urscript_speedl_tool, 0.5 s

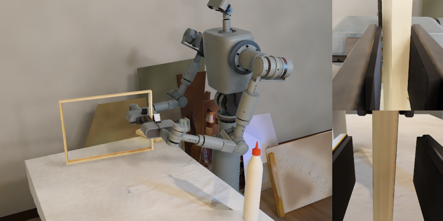R -80 702 1707, 35 0 -94, -94 -1 -35, 34. L -74 662 1690, -34 1 94, 94 -1 34, 12. Camera 875, 0 34 94, 100 0 0

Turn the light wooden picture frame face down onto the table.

speedl(in_tool([0.001, -0.004, -0.054, 0.03, -0.09, -0.03]), a=5) # right
rq_move(84) # right
speedl(in_tool([-0.003, 0.000, -0.003, 0.00, -0.08, 0.01]), a=5) # left
rq_move(255) # left
